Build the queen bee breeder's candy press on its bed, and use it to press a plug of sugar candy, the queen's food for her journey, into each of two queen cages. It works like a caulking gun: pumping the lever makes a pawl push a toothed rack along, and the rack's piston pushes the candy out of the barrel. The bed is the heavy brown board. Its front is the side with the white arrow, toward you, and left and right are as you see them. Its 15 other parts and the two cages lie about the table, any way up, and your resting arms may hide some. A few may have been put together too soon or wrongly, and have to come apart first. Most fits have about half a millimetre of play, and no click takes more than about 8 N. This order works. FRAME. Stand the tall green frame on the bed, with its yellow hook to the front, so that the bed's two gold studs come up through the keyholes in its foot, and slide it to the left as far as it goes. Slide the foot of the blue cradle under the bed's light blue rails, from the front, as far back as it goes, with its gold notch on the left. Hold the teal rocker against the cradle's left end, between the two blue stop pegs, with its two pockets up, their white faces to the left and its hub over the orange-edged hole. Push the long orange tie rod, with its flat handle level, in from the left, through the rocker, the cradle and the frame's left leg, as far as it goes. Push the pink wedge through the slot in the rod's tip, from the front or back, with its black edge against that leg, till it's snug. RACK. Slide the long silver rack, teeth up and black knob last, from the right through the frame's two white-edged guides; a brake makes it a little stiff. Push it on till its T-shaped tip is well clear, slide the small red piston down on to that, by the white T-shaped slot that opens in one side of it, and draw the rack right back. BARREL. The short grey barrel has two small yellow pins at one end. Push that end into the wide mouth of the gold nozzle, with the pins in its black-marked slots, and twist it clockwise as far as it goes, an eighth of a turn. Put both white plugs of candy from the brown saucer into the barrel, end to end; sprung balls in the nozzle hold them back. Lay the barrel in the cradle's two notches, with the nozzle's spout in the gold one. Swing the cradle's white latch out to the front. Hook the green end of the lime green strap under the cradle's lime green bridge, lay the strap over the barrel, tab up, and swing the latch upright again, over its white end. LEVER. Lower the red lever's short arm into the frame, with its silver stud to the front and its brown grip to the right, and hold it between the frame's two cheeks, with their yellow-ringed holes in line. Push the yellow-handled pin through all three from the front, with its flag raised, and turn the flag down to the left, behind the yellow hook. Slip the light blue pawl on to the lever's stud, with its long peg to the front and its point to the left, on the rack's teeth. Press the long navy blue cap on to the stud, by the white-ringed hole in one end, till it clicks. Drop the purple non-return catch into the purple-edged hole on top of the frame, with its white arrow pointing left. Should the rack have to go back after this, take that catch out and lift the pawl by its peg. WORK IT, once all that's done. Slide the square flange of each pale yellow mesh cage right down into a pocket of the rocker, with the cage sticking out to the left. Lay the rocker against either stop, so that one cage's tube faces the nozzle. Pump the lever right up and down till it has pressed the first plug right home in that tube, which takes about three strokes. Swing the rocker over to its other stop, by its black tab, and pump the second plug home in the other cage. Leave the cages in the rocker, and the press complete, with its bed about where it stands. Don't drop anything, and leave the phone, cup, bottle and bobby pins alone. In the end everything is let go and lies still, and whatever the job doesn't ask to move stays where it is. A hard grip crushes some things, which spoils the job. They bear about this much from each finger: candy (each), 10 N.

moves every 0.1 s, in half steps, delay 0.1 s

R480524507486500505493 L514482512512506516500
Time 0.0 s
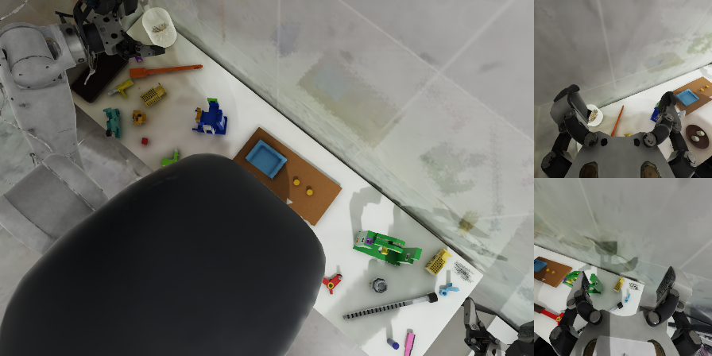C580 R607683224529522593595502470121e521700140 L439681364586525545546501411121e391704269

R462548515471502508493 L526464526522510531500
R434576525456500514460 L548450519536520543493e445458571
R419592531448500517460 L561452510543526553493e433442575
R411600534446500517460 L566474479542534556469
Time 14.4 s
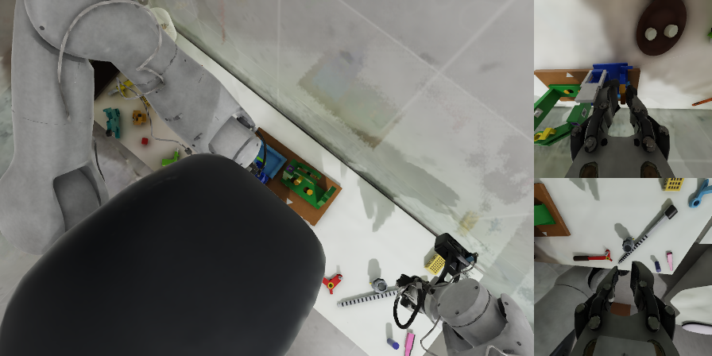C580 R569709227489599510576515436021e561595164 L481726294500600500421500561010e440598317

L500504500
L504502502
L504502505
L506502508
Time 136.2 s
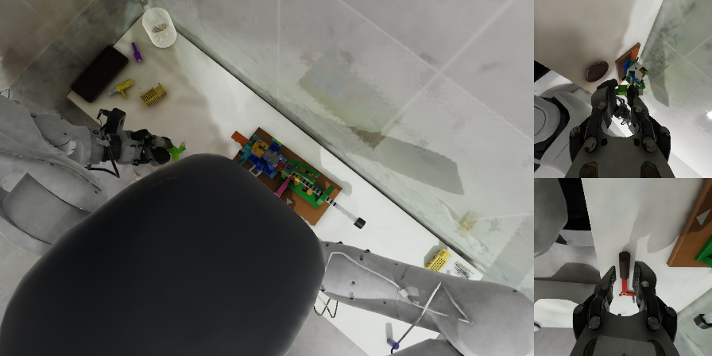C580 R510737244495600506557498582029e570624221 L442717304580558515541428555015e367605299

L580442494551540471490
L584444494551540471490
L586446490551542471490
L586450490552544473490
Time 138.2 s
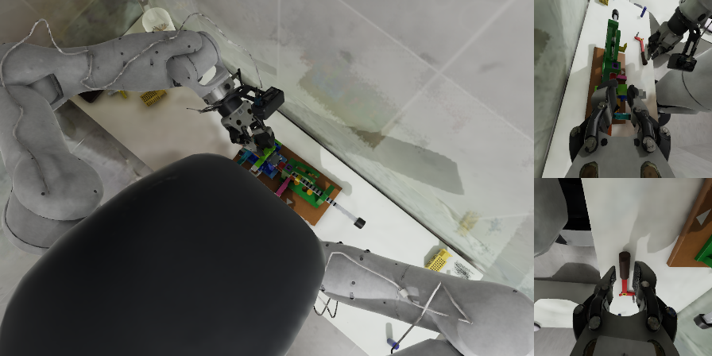C580 R510737244495600506557498582029e570624221 L497710300559547435443467424015e385662320

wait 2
L502504503504500495490
L502512506507500493490
L501508502
hold
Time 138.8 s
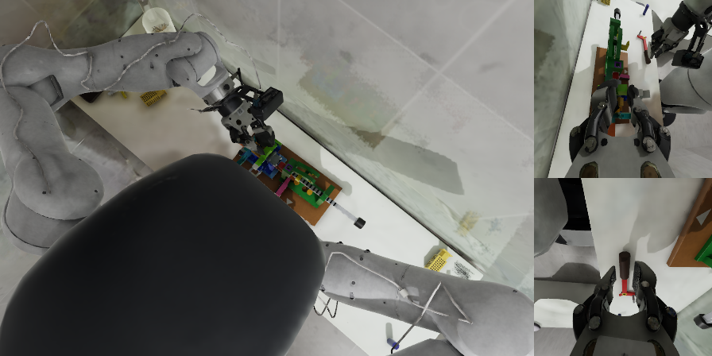C580 R510737244495600506557498582029e570624221 L497711301561548437442472423015e385663320

L504500502502500496490
L506502505504500495490
L506504505504500495490
L506504505505500496490
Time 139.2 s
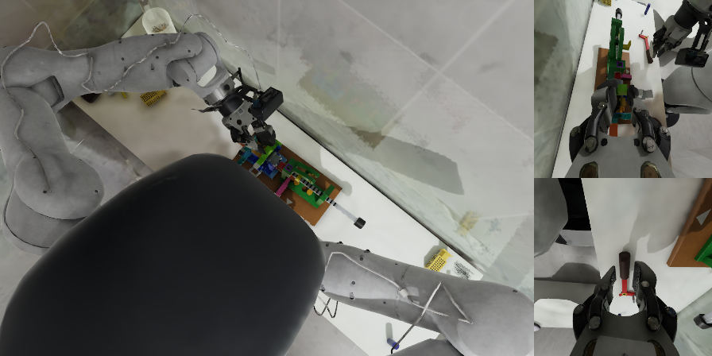C580 R510737244495600506557498582029e570624221 L498712302562548438441475423015e385664320

L504502502
hold
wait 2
L500500500504498495490
L499504498510498493490
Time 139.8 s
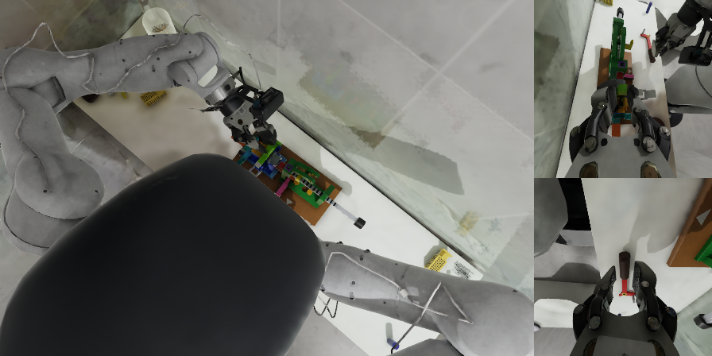C580 R510737244495600506557498582029e570624221 L498713303563548439441478422015e385664319

L495502496506500495490
L495500496
L495502496506500495490
L495504494515500489490
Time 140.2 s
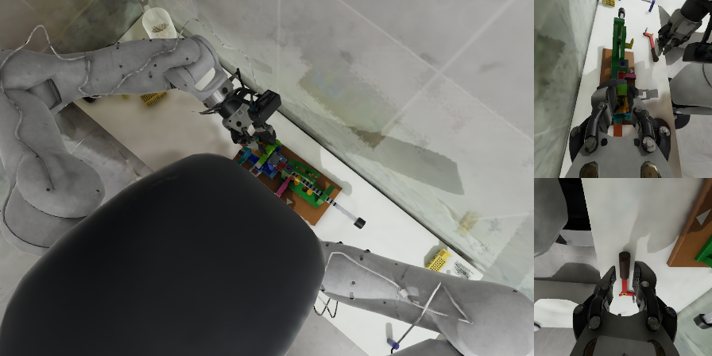C580 R510737244495600506557498582029e570624221 L498713302565549442441484421015e383664318

L495506494516500488490
L493506493513500488490
L495502496507500493490e490486500
L496502498e498486504
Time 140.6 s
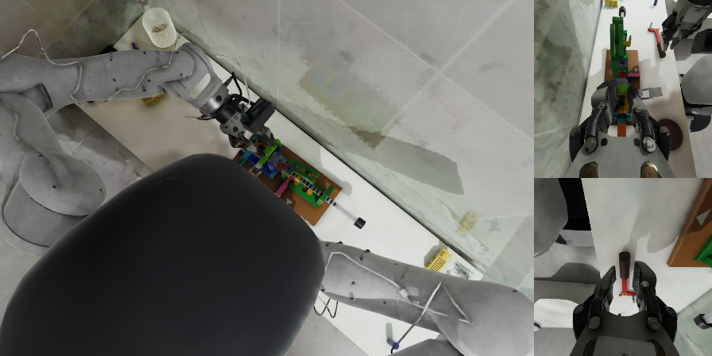C580 R510737244495600506557498582029e570624221 L498714301569549447440497420015e380664316

hold
hold
hold
L499500498501500502514
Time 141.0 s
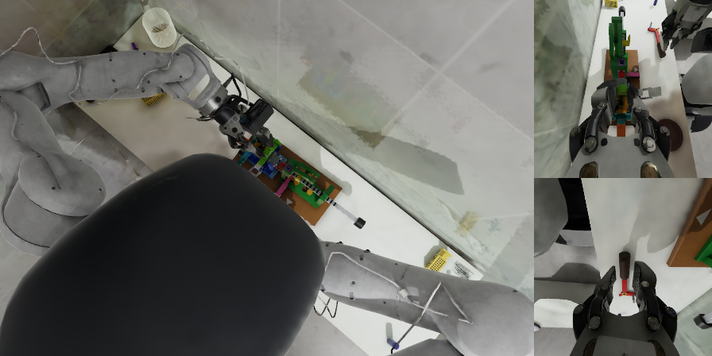C580 R510737244495600506557498582029e570624221 L497714301569549447440498420015e379662317

L499500498501500502508
L500500500500500500506
hold
hold
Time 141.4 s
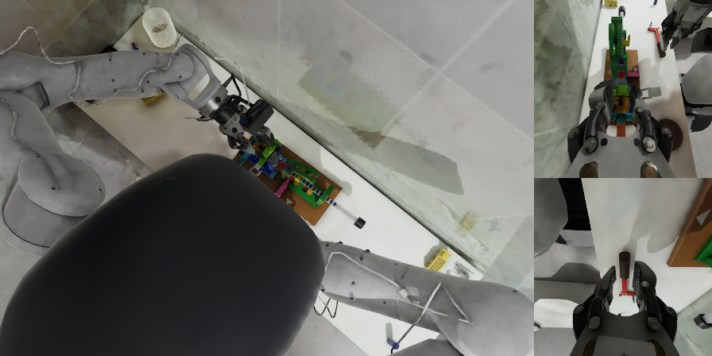C580 R510737244495600506557498582029e570624221 L497714301569549447440498420023e379662317

hold
R487494529510500507500 L485490511
R473488559519500513500 L469480522
R458474589528500522500 L450474536508488504500
R447464605534500527500 L436476541514474509500
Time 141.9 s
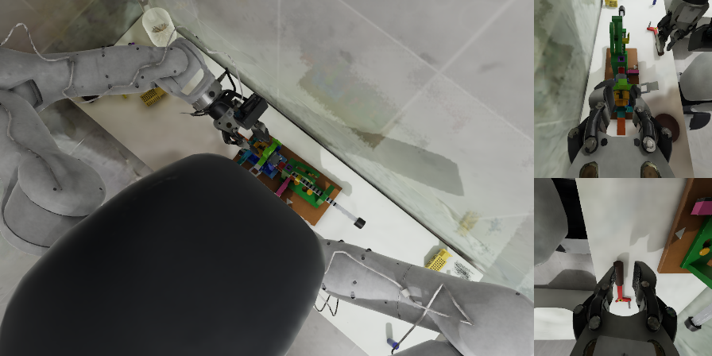C580 R506735252488598515558495582029e571625220 L493712305570550449442498419023e376656315

R448450609537498528490 L406496538525460514500
R449444603537496528490 L382514535532450517500
R454438597536496526494 L368532529528450519500
R459438586532498524500 L371538529526452519500
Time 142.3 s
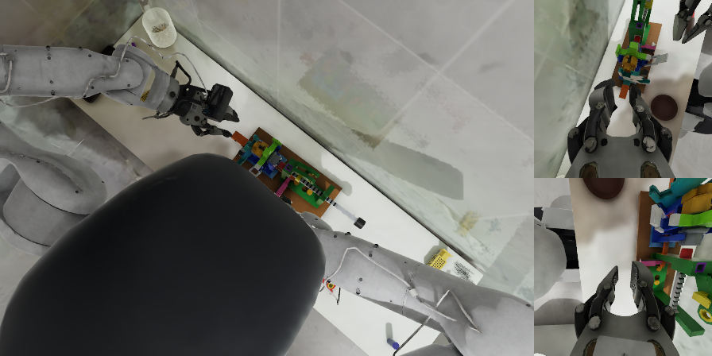C580 R495725273469587539558485580020e573627218 L474711315576563484470512405023e364627307

R470450564523498518500 L373542532526452516500
R479462542517498513500 L377544534525454511500
R491480521509498506500 L376546530523454511500
R497492507 L373546529524452510500e510490507
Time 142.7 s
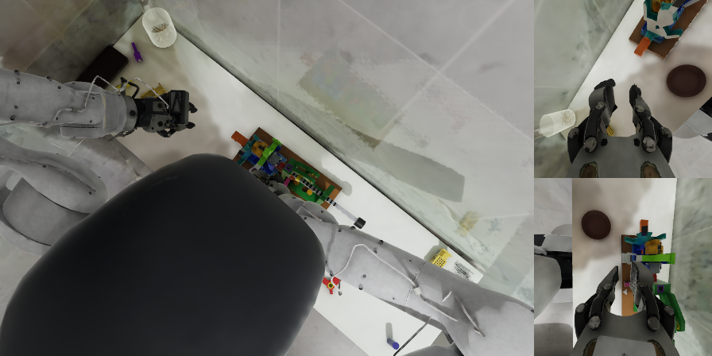C580 R489715285459576551558479578020e574629217 L449719325569568525503531405023e365609299

L372540521527448507506e504516519
Re495486504 L370538515527446507506
Re494486505 L393532508523454505500
L414528510522462504500
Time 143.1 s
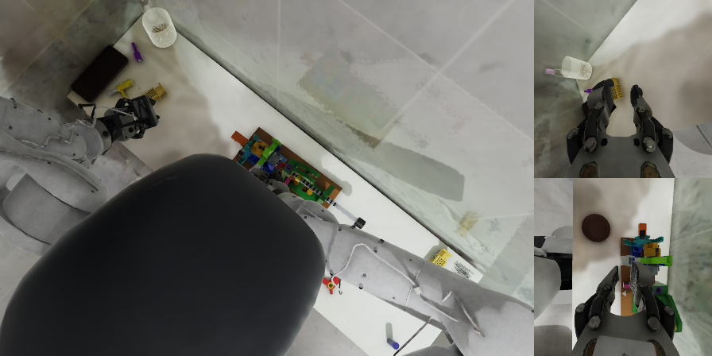C580 R489715286458575551558479578020e573628217 L424725332549561562534552422027e364613300

L443520509516472501500
L464514511512480499500
L471506518513482498500
L466508522516480498500
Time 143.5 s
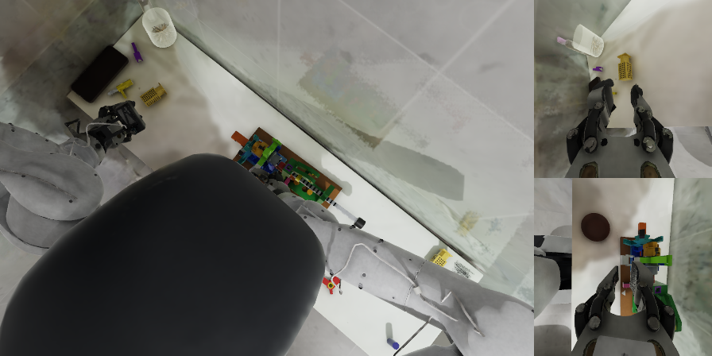C580 R489715286458575551558479578020e573627217 L412729333536554576546561436028e356624292

L461512528520474498500e452576392
L455516533522468496500
L467518533521468495500
L480516534520472498500e495602407
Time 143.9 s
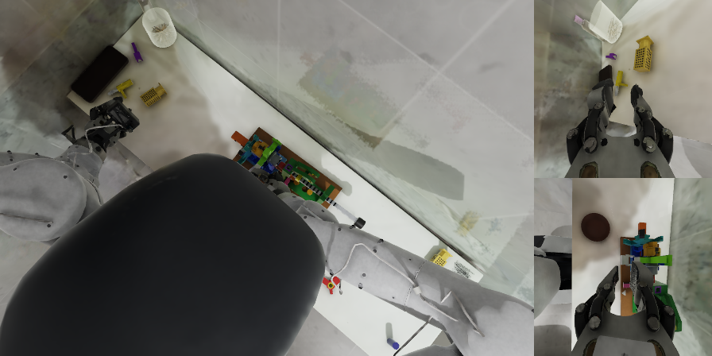C580 R489715285458575551558479578020e573627217 L403732338520543588556569454028e348637274

Re495490504 L494508522513484498500e501562443
Re495490504 L499502508503494498500
hold
hold
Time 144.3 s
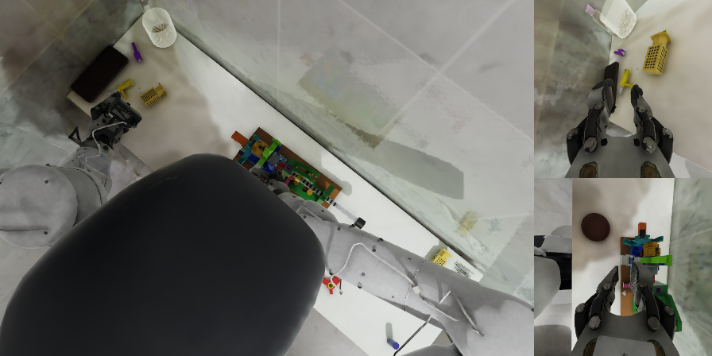C580 R489715285458575551558479578020e572626218 L401733342512536593561571465028e347649264

hold
hold
R495510506
R489520515
R487526517
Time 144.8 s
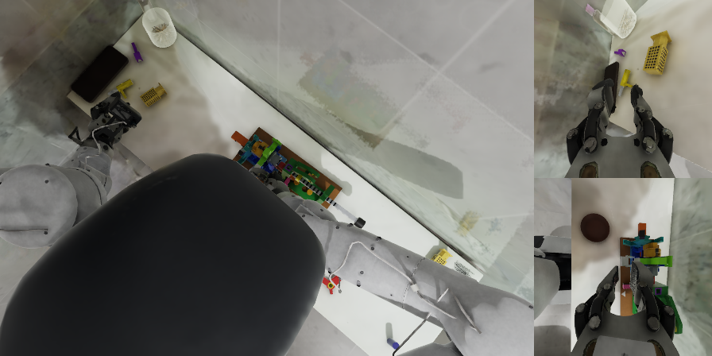C580 R488716286458575551558479578020e572627219 L401733342512536593561571464028e347649264

R488524514
R499508516
R511492519
R519484526e498478497
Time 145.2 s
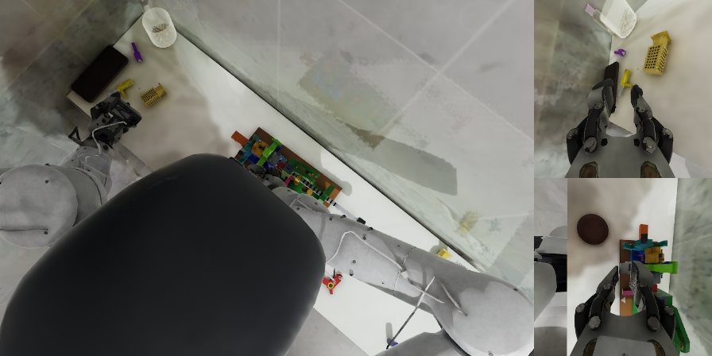C580 R487719289458575551558479579020e570629223 L401733342512536593561571464028e347649264

R523482532e496478498
R520490528
R516494523
R514496519
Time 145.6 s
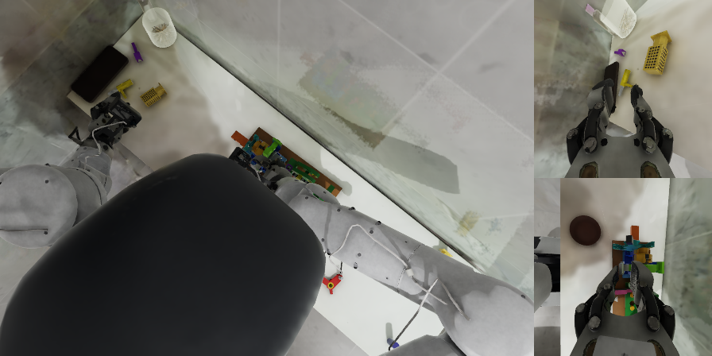C580 R490717294458575551558479579020e570626222 L401733342512536593561571464028e347649264

R513496518
R508496511
R505496506
R501498504
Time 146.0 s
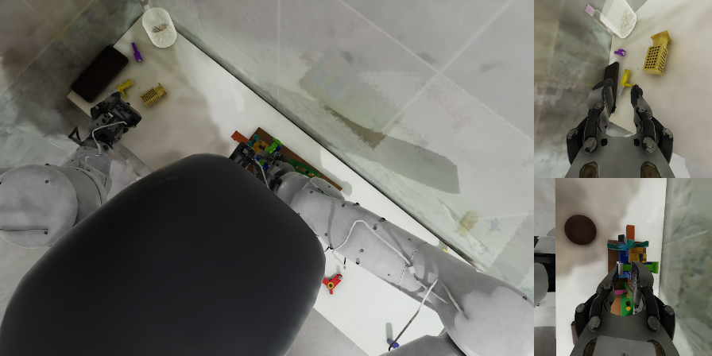C580 R492717296458575551558479579020e570626222 L401733342512536593561571464028e347648264

R501498504
R502498503
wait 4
R501490492 L500502510483502500500
R502482482 L500502520464504498500
R513472463492502496500 L503492535453508499500e496434501
R525466445483502490500 L500490542445510502500e500442500
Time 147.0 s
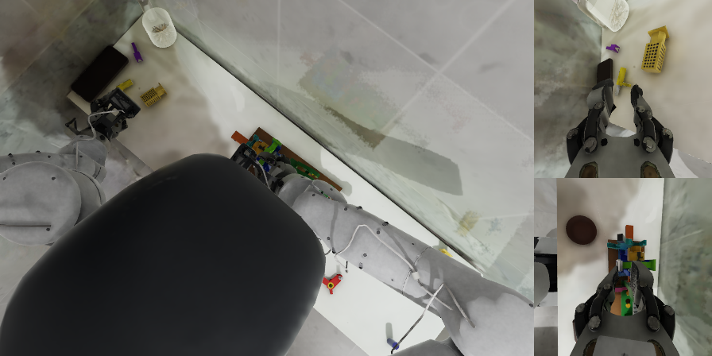C580 R493714294459576551559479578020e571624219 L401736343514554583561562450028e347642266

R533486419478502484500 L496482550444508504495
R537512394473502480500 L497484554441508503495
R537538380470502479508 L499490557442508502500
R535548384473502480508 L499496557445508502500
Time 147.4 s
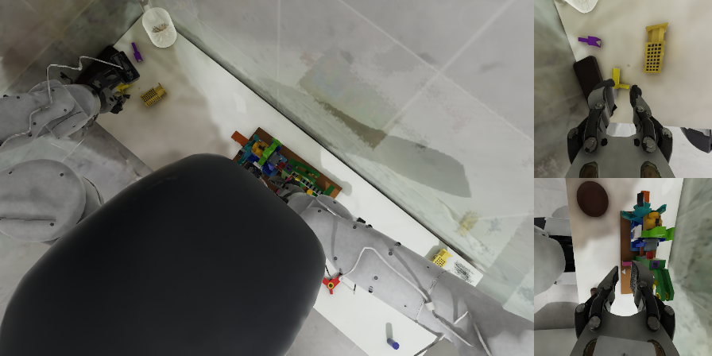C580 R500713277470587538559485580021e572616212 L401736349517586547556531423024e348635271

R530560385474500481509 L501504546461506504500
R530566387473500483505e504514505 L500510537475502503500
R525572398472500481500e499522526 L499508516487500502500
R518574408472500481500 L498500511
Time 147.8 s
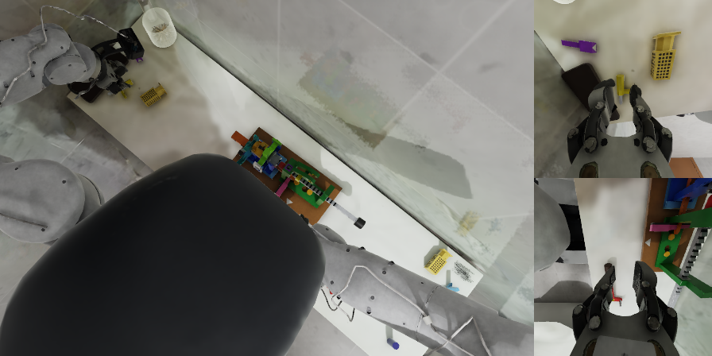C580 R508725256483596522559491581031e572616212 L401738355517596521553509416024e351636286

R509562434474500481500
R503550456477500485500
R498528480487498492500
R497510490
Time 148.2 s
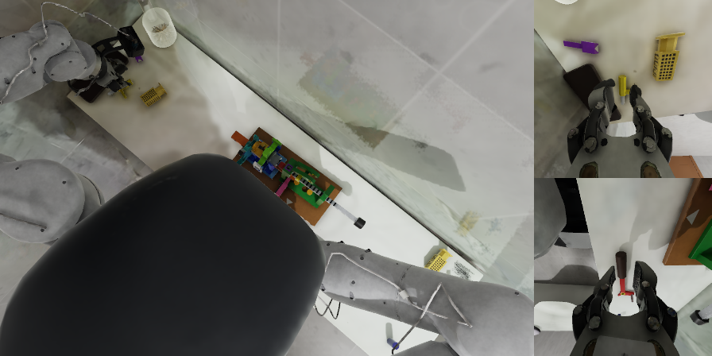C580 R510736245495600507559497581031e569620221 L401738356517596521553509416024e351637287

R498502494
R500502493
R500502493
R498502494
R498500494
R499500496
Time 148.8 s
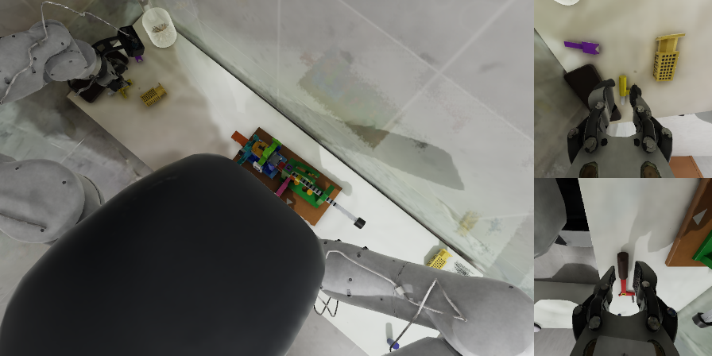C580 R510737244495600506558498581031e568621222 L401738356517596521553509416024e351637288

hold
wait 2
R500514500 L502514503
R497530500 L505528506499500498500
R497534500 L505532504
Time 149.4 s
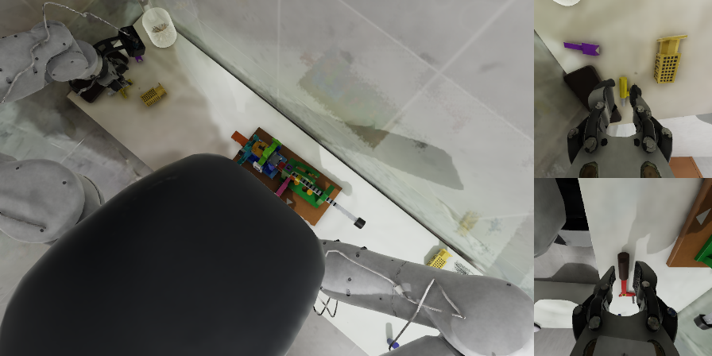C580 R510738244496600506558498581031e568622223 L402739357517596521553509416024e352637289

R497532500 L504530505
R498526501 L504524502
R497520500 L501520502
R498510501 L500512500
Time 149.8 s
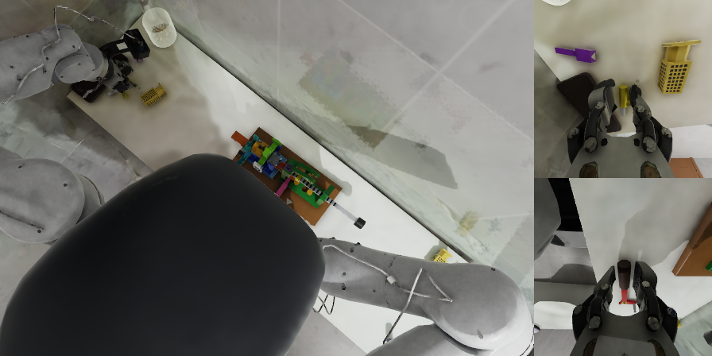C580 R509744244496600506558498581031e567626226 L403745358517596521553508416024e354637293

R498504501 L499504498
R498502501501500502469 L500502497500500500476
R498502501501500502469 L500502497500500500476
R498500501500500500479 L499502496498500501486
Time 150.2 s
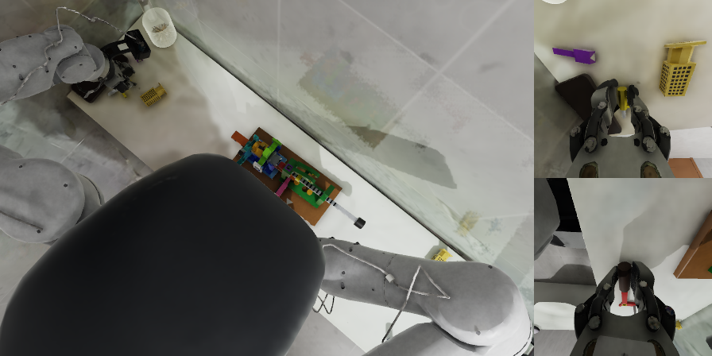C580 R509745244495600506558498581022e567627227 L402746359517596521554508416015e354637294

R498500501500500500479 L499502496497500500486
R500500500500500500479 L500500497499500498486
R500474503502504503490
R500448503502508506490
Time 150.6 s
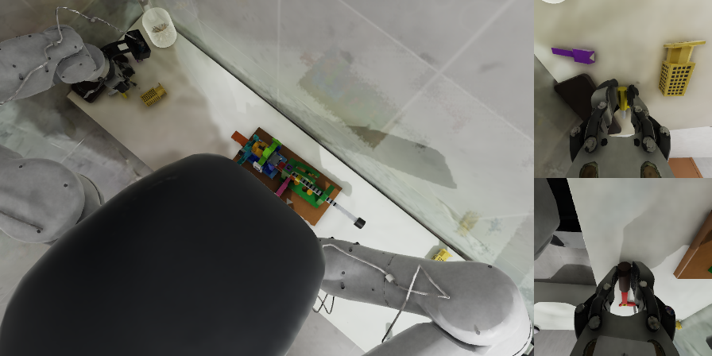C580 R509744244495600506558498581022e568627225 L403746358518596520554508416015e354637294

R508426519508530519490 L500476497502504499490
R517418534515552528490 L500452497503506498490
R538420549520562535490 L512432496515528487490
R550424555522562538490 L526422491524550475490
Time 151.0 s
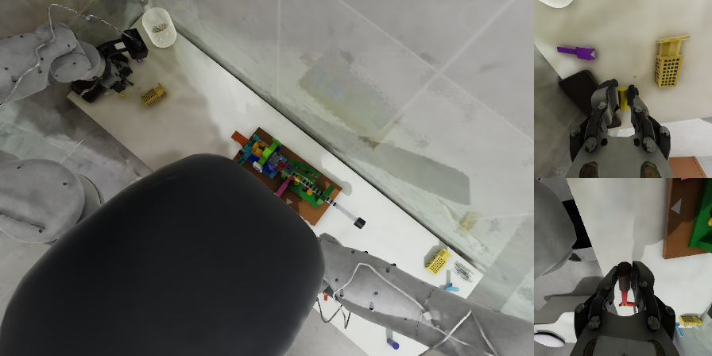C580 R512730248482597515577504563022e576623205 L403740357521596521548509413015e352636289

R573432546525562539490 L539420469526556471490e478478422
R586438537528562539490 L555418456527556473490e483476428
R593448519531562539490 L568426437522558476490
R593452509532560538490 L576430431522556476490
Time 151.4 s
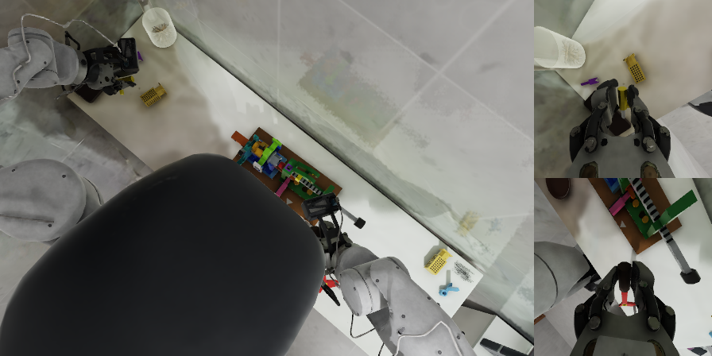C580 R526717256469585543594521527022e579631168 L413724349548585523510520403015e348634274

R581464496535560539490 L585436429522552479490
R573472489535558539490 L588440427519550482490e500474483
R557482484536558540490 L593444423517550483490e504466502
R552488480537558538490 L589456421518550487490
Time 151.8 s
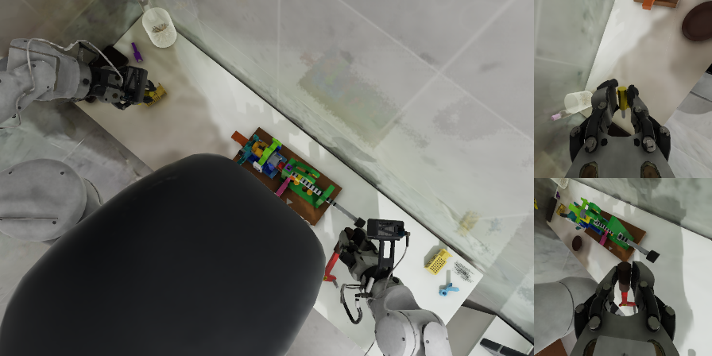C580 R542711256473561574590544496022e559656132 L430711334567574512477536409015e347632268

R536494482537558538490e358552437 L597460423516550488490
R524498485537558538490e376534458 L601460428516550488490
R506500491536554540490 L607462430517552490490e513494572
R500498497536554540490 L610466433517552493490e522496592
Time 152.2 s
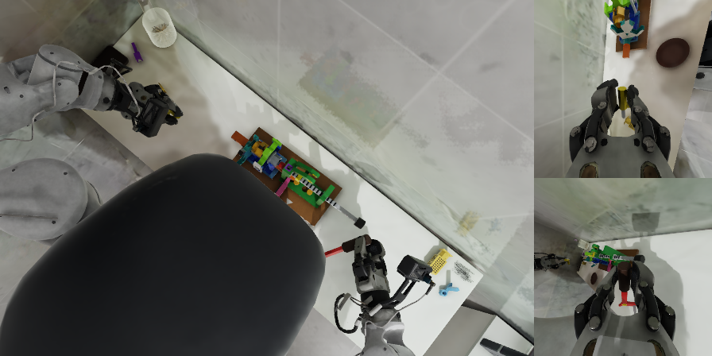C580 R550709253497533594569569478022e531670120 L450704318573568495450548428015e348631274

R498490504538554539490 L607476430515552497490
R496484508539554541490 L607478433516552498490
R498480511539554541490 L607478430516550498490
R501478512539552541490 L608476427516548498490
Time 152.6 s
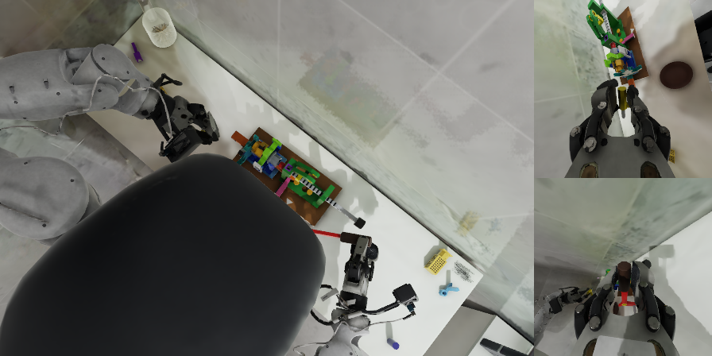C580 R551707253530510595537591479022e509678121 L471700304569568475429555455015e356633296

R504488512537546538490 L600478420517548503490
R505500514532542534490e401542561 L597480416516548506490
R516502526520526520490e442546559 L595484412517550507490
R526498540510512510490 L595490412520552510490e681528594
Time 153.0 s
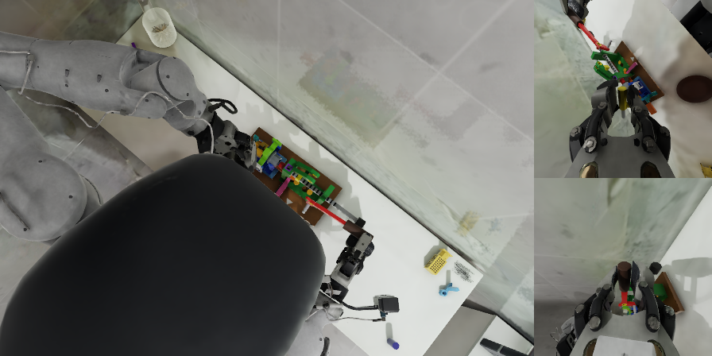C580 R552706255557501582508599493022e491687131 L491697287555574461417555488014e380638320

R533494543 L593502421523558515490e711508570
R530492542 L595510427524560520490
R518492524 L570528443528558529490
R507492510 L543544457533554533490e706362448
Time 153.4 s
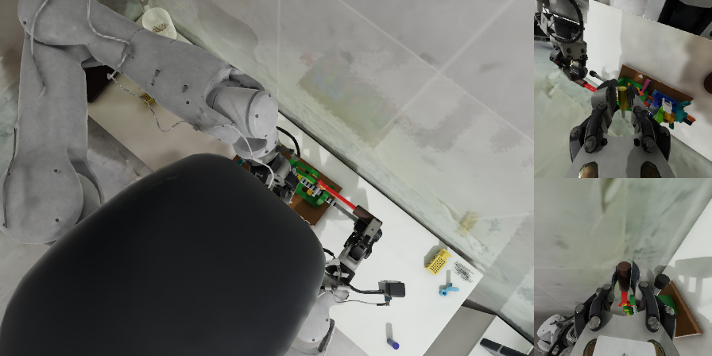C580 R557706263560501580505600495022e490695139 L508699270525586456415541531014e420635332

R500496503 L514550482530540528490
L497548500524526520490
L493542515511512512490e543470471
L499534526505504504490e517474483
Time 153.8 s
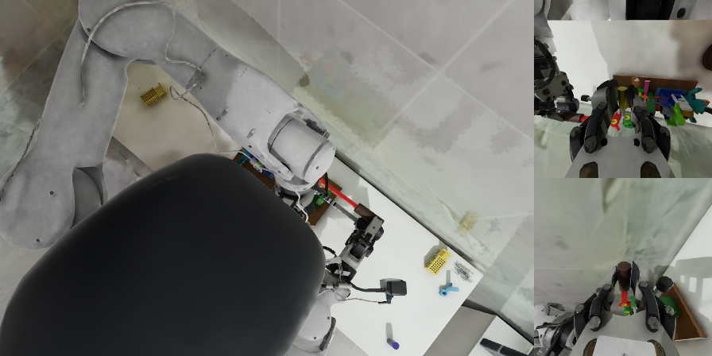C580 R558706263560500580505600495022e490696139 L510709265499595467421519558014e448619324

L503518525
L501504509
L503496500
L503496500
